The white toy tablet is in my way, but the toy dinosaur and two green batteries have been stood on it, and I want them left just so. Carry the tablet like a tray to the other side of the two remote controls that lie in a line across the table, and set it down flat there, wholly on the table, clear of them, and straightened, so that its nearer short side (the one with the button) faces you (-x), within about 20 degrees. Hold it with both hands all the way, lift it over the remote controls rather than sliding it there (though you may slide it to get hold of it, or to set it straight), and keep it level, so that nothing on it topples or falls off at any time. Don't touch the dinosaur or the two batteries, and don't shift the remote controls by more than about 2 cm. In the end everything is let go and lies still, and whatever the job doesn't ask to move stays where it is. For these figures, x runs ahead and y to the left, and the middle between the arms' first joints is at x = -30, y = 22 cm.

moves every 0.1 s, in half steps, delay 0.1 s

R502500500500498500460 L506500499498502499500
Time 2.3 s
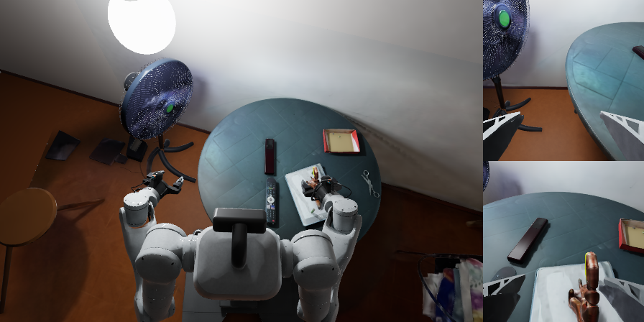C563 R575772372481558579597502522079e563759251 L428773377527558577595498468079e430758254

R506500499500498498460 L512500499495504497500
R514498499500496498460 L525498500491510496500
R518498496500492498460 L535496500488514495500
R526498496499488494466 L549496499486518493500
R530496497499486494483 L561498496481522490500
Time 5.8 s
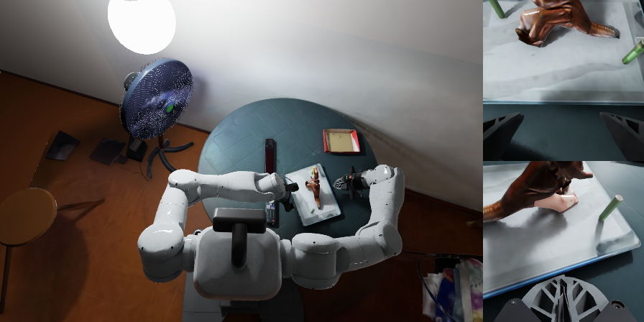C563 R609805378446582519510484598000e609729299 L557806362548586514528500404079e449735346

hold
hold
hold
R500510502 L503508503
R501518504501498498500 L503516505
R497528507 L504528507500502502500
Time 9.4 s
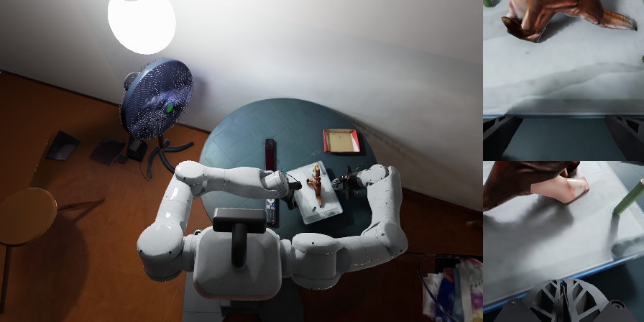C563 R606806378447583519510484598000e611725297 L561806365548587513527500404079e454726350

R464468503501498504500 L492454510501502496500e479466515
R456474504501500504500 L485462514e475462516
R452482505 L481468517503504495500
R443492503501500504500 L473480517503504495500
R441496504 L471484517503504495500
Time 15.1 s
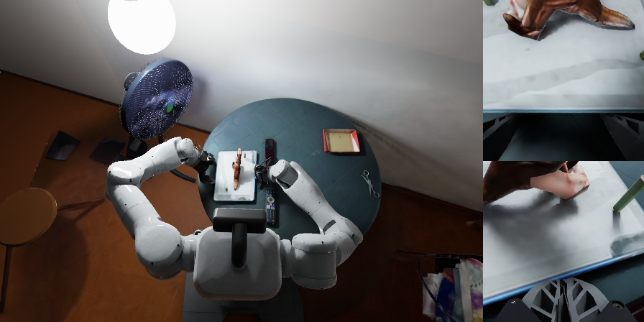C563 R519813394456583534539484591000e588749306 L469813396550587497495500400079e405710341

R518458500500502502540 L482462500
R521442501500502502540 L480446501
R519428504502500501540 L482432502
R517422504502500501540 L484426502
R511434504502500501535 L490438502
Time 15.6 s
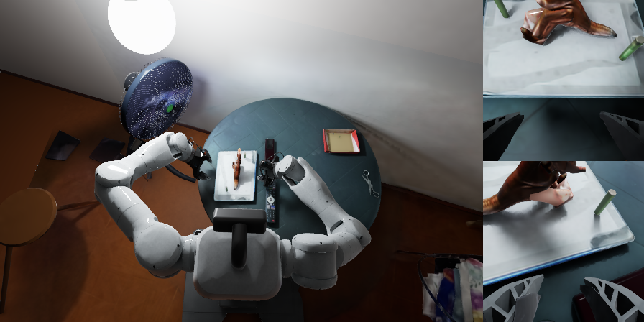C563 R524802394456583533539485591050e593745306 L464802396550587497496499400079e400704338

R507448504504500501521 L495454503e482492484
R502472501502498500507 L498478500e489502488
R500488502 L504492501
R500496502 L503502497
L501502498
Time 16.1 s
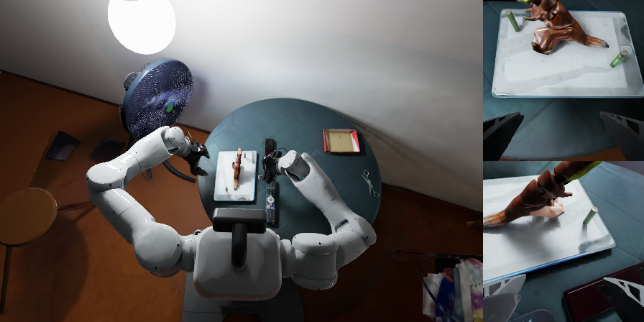C563 R526794394455583534539484591078e596742306 L463794396550587498496500400079e396702335

hold
hold
hold
hold
hold
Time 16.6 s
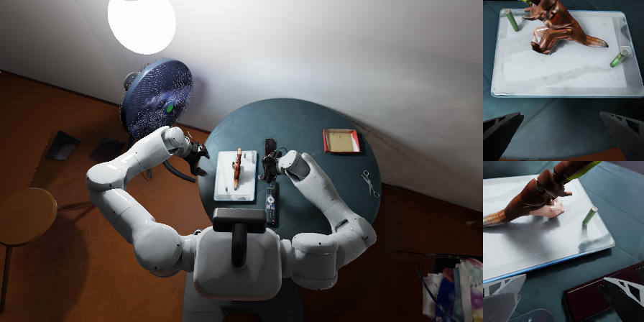C563 R526794394455583534539484591078e596742306 L463794396550587498496500400079e396702335

hold
hold
hold
hold
hold
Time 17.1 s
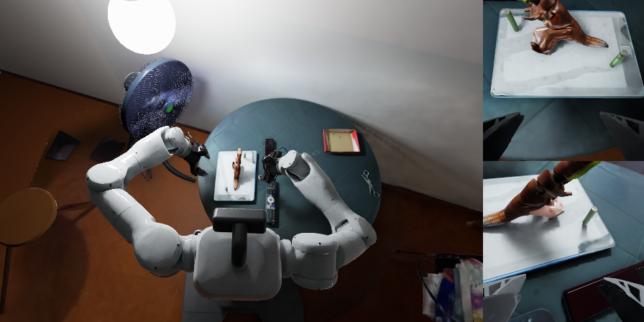C563 R526794394455583534539483591078e596742306 L463794396550587498496500400079e396702335

hold
hold
hold
hold
hold
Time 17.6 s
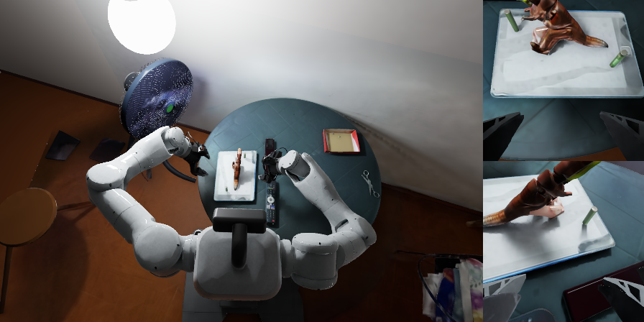C563 R526794394455583534539483591078e596742306 L463794396550587498496500400079e396702335

done
